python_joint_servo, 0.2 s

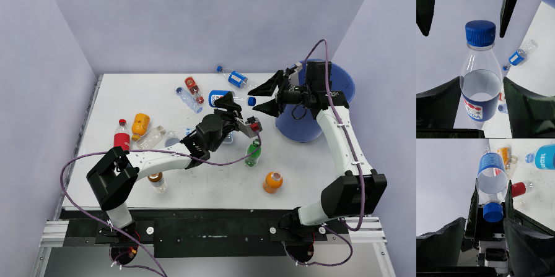R joints 3 85 85 -40 -53 58, 337 -135 328, 42 82 -38, -19 -33 -93, 60. L joints -57 99 66 35 -20 66, 369 -74 284, 81 -58 3, -22 -36 -91, 61. Camera -174 15 951, 51 0 -86, -1 -100 0
right.servo_j([0.054, 1.481, 1.492, -0.701, -0.930, 1.004])
right.gripper.move(0.060)
left.servo_j([-0.991, 1.724, 1.148, 0.618, -0.348, 1.146])
left.gripper.move(0.061)

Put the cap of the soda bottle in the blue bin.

right.servo_j([0.061, 1.491, 1.457, -0.673, -0.908, 1.004])
right.gripper.move(0.061)
left.servo_j([-0.985, 1.721, 1.145, 0.622, -0.342, 1.139])
left.gripper.move(0.021)
